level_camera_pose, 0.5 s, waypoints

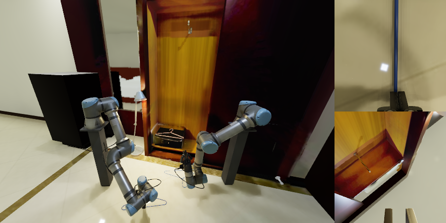R 178 755 932, -21 -88 43, -90 0 -43, 17. L -176 1155 698, 0 100 0, -14 0 99, 3. Camera 1168, 1 35 93, 100 -2 0
R545689483479412543410500457017 L456789424500600500486500599003

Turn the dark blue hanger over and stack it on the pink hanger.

R544689483479412543410500457017 L456768424500600500486500599000
